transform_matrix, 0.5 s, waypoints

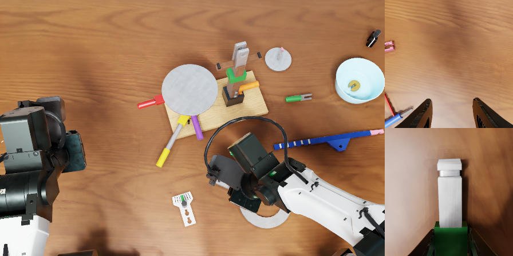R 199 -65 15, 11 26 -96, 92 -39 0, 24. L 252 283 200, 56 8 -82, 14 -99 0, 33. Camera 35 35 898, 33 1 -94, 1 -100 0
right matrix: 0.379 0.919 0.107 0.199 0.882 -0.394 0.260 -0.065 0.281 -0.004 -0.960 0.015; gripper: 0.024
left matrix: 0.815 0.141 0.563 0.252 0.114 -0.990 0.082 0.283 0.569 -0.002 -0.823 0.200; gripper: 0.033

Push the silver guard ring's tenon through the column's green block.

right matrix: 0.379 0.919 0.106 0.199 0.882 -0.393 0.261 -0.065 0.282 -0.005 -0.960 0.018; gripper: 0.000
left matrix: 0.801 0.164 0.575 0.256 0.233 -0.971 -0.047 0.260 0.551 0.171 -0.817 0.203; gripper: 0.034
